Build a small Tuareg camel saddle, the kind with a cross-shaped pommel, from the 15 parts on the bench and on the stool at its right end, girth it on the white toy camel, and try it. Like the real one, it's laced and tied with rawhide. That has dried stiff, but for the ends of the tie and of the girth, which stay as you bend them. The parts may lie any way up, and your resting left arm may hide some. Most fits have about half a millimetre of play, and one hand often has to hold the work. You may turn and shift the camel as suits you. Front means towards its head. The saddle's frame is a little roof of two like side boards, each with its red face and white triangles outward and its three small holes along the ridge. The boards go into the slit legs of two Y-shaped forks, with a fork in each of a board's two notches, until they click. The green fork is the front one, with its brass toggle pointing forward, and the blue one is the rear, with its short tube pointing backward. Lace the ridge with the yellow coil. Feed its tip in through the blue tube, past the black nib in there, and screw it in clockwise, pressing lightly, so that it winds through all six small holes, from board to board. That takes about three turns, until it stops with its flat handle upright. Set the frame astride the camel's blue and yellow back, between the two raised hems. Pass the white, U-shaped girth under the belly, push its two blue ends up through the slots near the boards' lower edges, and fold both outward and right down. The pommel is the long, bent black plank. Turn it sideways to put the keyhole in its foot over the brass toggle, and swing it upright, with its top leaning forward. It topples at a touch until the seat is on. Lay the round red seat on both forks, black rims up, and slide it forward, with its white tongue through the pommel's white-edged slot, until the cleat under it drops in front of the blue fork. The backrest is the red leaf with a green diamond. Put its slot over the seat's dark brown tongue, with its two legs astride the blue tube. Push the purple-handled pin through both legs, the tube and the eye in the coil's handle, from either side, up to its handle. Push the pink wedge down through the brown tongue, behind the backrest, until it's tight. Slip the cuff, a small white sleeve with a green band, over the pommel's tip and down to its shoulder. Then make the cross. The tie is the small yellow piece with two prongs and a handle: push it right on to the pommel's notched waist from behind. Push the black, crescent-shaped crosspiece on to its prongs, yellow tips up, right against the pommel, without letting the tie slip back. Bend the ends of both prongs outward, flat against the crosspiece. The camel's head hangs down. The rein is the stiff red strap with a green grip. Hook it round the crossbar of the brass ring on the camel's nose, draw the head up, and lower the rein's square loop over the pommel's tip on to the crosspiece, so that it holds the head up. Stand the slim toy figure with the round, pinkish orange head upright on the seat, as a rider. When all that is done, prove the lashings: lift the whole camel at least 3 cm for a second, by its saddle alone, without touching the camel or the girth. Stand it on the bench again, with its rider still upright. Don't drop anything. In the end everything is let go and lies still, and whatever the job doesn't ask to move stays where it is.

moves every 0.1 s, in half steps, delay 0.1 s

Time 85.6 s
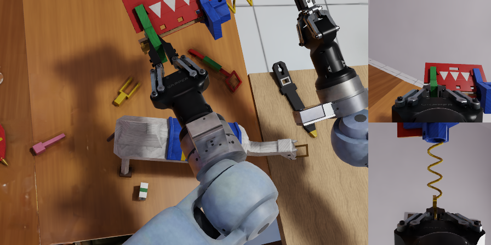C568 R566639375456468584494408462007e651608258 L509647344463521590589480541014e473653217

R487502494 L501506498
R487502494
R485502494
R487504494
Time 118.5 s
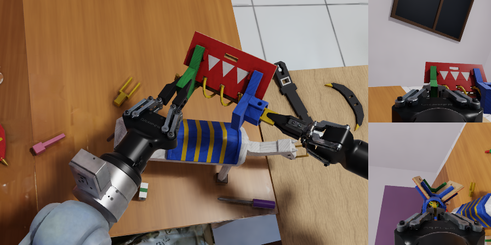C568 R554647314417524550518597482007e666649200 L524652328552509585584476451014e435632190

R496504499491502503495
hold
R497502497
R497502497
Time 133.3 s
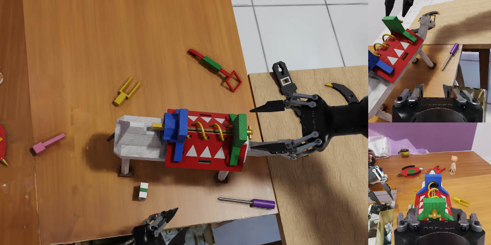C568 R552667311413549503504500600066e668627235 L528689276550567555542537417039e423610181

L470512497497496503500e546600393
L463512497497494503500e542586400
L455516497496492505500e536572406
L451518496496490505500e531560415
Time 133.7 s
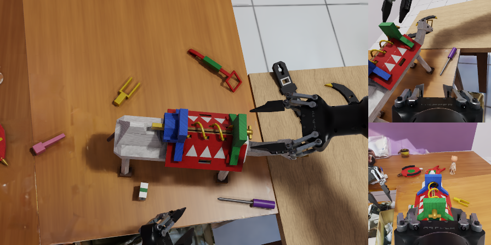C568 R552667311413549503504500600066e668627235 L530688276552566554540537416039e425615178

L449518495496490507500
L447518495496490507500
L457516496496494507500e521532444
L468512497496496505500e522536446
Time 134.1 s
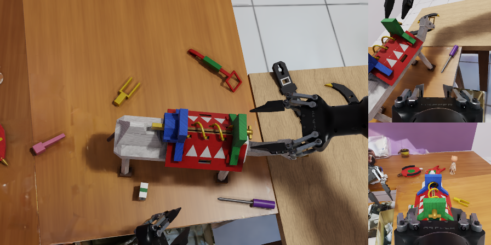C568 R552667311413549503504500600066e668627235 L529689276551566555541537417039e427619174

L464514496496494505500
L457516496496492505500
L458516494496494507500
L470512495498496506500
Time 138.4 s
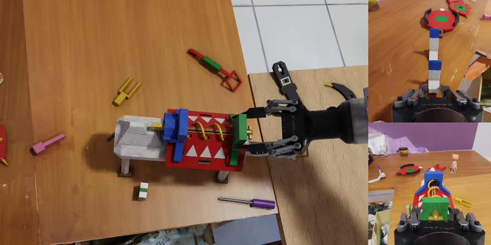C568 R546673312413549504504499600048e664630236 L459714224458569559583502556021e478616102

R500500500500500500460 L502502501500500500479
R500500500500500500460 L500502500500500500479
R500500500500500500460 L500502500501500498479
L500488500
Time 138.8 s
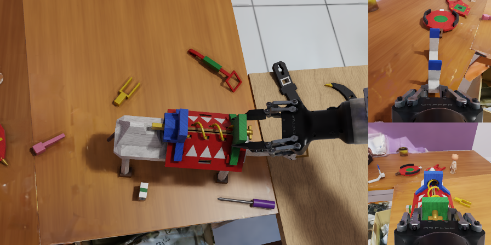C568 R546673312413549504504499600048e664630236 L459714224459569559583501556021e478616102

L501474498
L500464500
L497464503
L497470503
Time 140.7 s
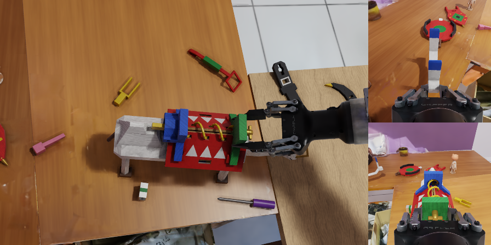C568 R546673312413549504504499600048e664630236 L459703223459569559583501556021e477609100

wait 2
L546500522514512494490
L589500543531524486490
L613508542532530476490
L610510539527530472490
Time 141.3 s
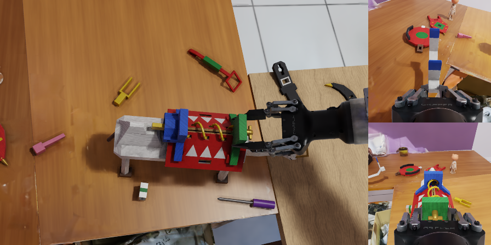C568 R546673312413549504504499600048e664630236 L473702232474560576589484543021e475609101

L606508544520532468490
L607508548515532463490
L603504555509532461490
L602506557506532460490
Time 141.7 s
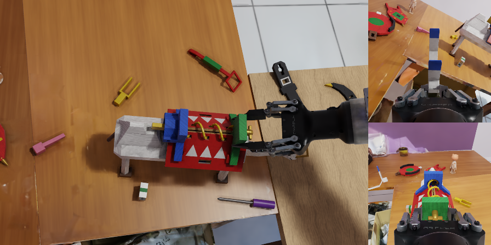C568 R546673312413549504504499600048e664630236 L495703241508553584588456520021e467613107

L600508565503532461490
L597514566499530460490
L594518569496526463490e483592572
L591524573495524467490e495598580
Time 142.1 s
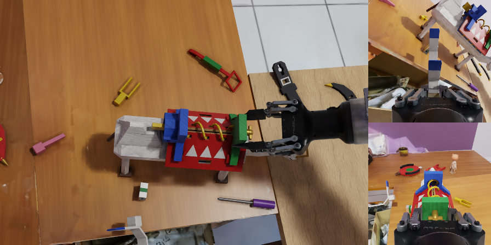C568 R546673312413549504504499600048e664630236 L516705253540547579574433503021e460626119

L575522564495518474490
L558520552495514482490
L549518539496512486490
L544516536498510487490
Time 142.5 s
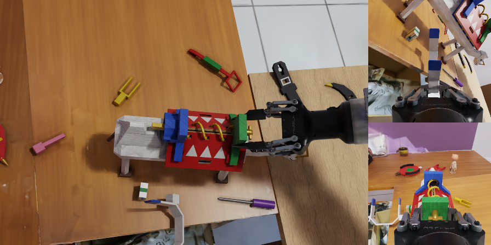C568 R546673312413549504504499600048e664630236 L528709263555543572563422498021e459639131

L525510522498506491490
L510504509
L504502499
L504502499
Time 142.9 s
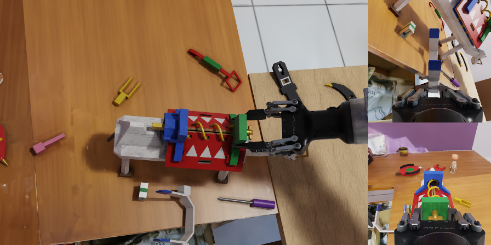C568 R546673312413549504504499600048e664630236 L531710266558541570560420497021e460643135

L504502499
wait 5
L500500527
L503500555
L499498573
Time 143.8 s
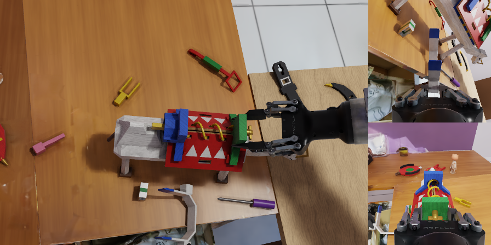C568 R546673312413549504504499600048e664630236 L532711271559541570560420497022e461646139

L499500573
L499502573
L501502573
L500502571
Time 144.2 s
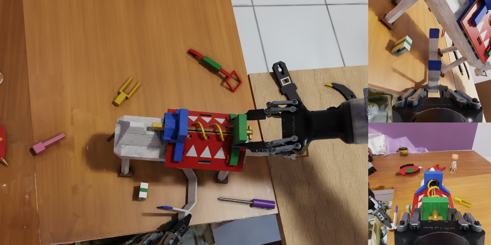C568 R546673312413549504504499600048e664630236 L533711283559541570560420497022e463652148

L500502571e495520565
L499502568e489514566
L499502560
L497502545
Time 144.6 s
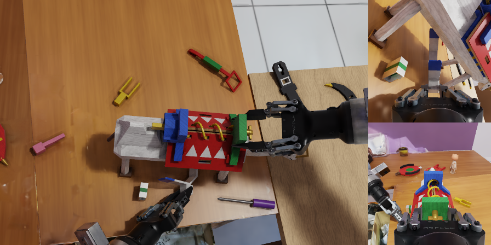C568 R546673312413549504504499600048e664630236 L533711298559541570560420497022e463657160

L502498521500498515490
L503496505502498530490e481492513
L513482500502502534490e479490515
L511484499501504538490
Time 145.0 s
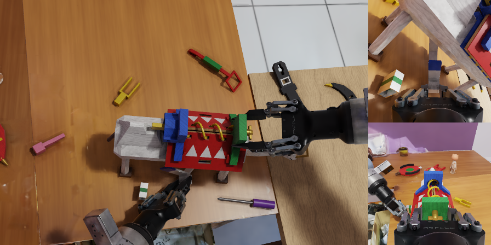C568 R546673312413549504504499600048e664630236 L533712300550551570573432498022e463657165

L512478501504502537490
L512480501504502537490
L515482500502502536490e497502532
L512480501502502534490e494502540
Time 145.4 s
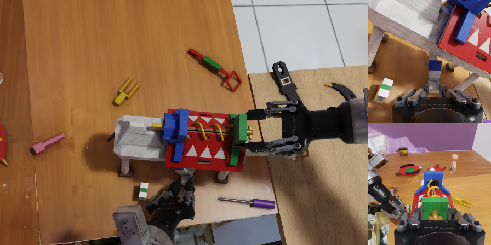C568 R546673312413549504504499600048e664630236 L534710300534562570589454497022e463658169

L512482501504502537490
L512486501504502537490
L519484499502502534490e512508550
L513484500502500536490e508504557
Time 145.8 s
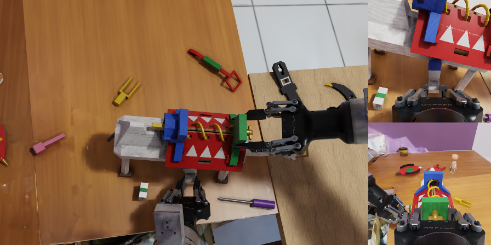C568 R546673312413549504504499600048e664630236 L535708300517568571598479496022e465660177

L514484502502502536490
L516486503502502536490
L510492501502502521490e512502537
L506498500e493494523
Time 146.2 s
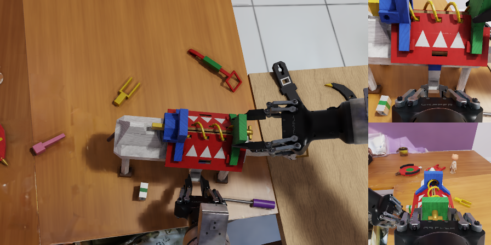C568 R546673312413549504504499600048e664630236 L538706300503570572600501495022e469661185

L491500502
L496500501
hold
L496500501
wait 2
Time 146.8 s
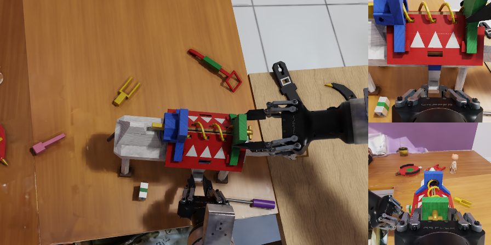C568 R546673312413549504504499600048e664630236 L537706300502569572600502495022e468661187

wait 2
L501496498
L499492498
L501494498e481488515
Le483488516
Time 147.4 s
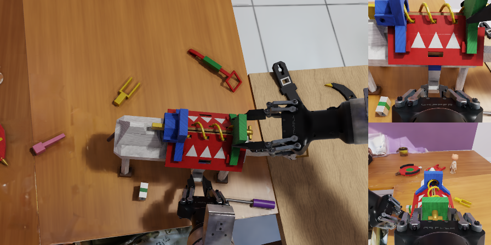C568 R546673312413549504504499600048e664630236 L537705300502570572600502496022e467660188

L501496502
L504498499
hold
hold
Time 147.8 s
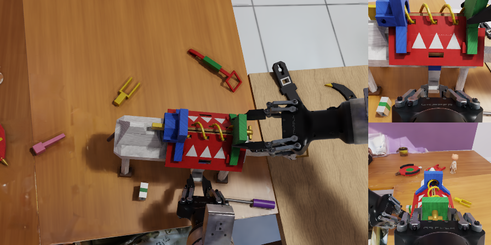C568 R546673312413549504504499600048e664630236 L537705300502569572600503495022e465659190

L502494499501500498490
L502490499499500496490
L501492498e475484520
L498492501e471478529
L499488504
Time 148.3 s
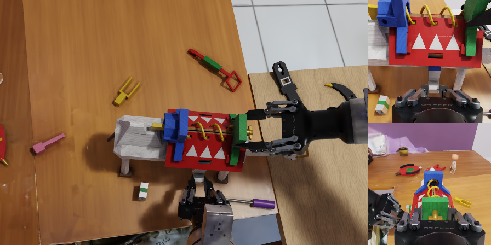C568 R546673312413549504504499600048e664630236 L537704300503570571600501495022e464658191

L502486501
L500490500
L498490501e480482525
L499488502e476478531
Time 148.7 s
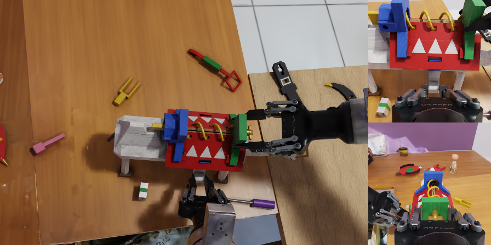C568 R546673312413549504504499600048e664630236 L537702299503570571600500495022e462656194

L499484502
L501488502
L500492500
L498490499e487486517
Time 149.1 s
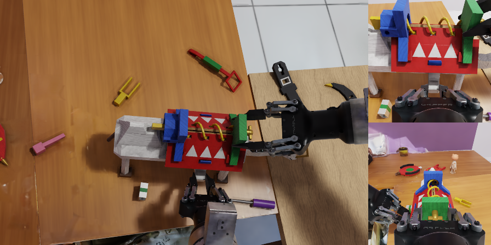C568 R546673312413549504504499600048e664630236 L537700300503570572600501495022e459654198

L498486499e484482520
L499488502
L501490502
L500490500
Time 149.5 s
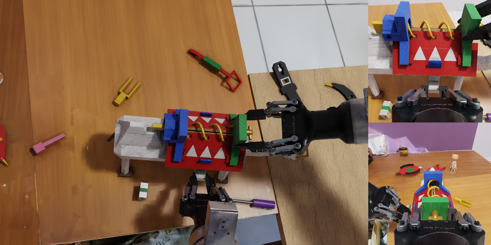C568 R546673312413549504504499600048e664630236 L537698300503570572600501495022e458652200

L500488500
L500488500e487486517
L501488502e486484519
L499486502
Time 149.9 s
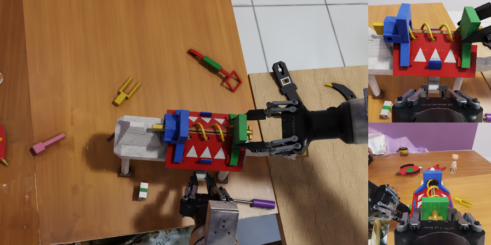C568 R546673312413549504504499600048e664630236 L537696300503570571600501495022e457651201

L502486501
L500490500
L500494500
L500496500e493492508
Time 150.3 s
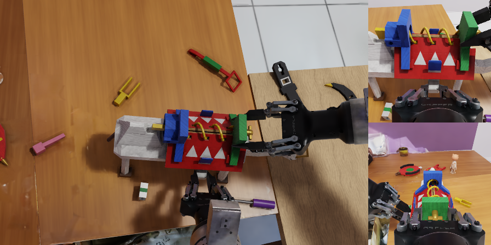C568 R546673312413549504504499600048e664630236 L537695300503570572600501495022e456650203

Le493492508
hold
hold
hold
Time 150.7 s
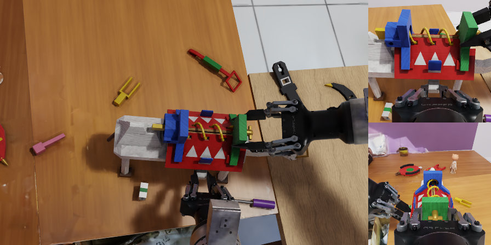C568 R546673312413549504504499600048e664630236 L537694299503570571600501495022e456649203

L500500500
hold
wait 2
R499500502500500500514
R499500502500500500514
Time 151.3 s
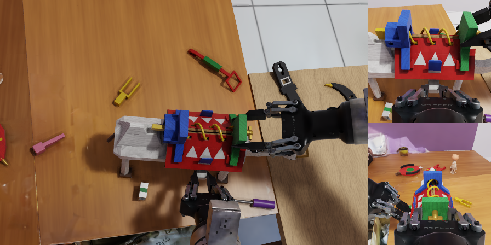C568 R546673312413549504504499600048e664630236 L537694299503570572600501495022e456649204

R500500500500500500512
hold
hold
hold
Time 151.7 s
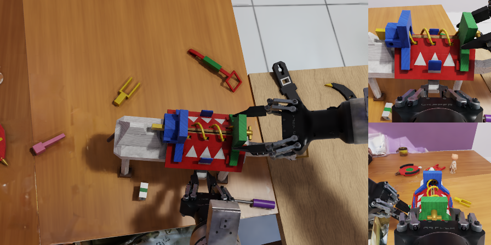C568 R546673312413549504504499600060e665629236 L537694300503570572600501495022e456649204

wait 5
R525484499
R552470499
R561450499509494492500
R548440493515486484500
R513440485524474474500
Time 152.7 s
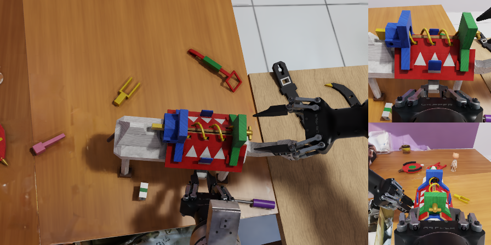C568 R556665310416554502499495600060e668623237 L537694300503570572600501495022e456649204

R490454478531464465500
R468466474531458465460
R463478479531458465460
R460494480529458465460
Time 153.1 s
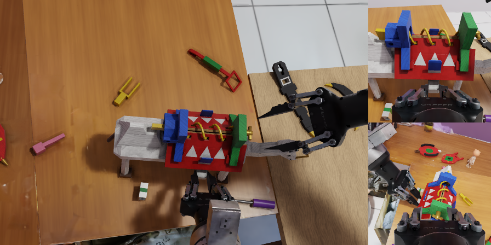C568 R554660306430572495473479594040e666615244 L537694300503570572600501495022e456649204

R458502481529458465470
R455516484527458464481
R454526486528458462494
R450542492526460462500e415440562
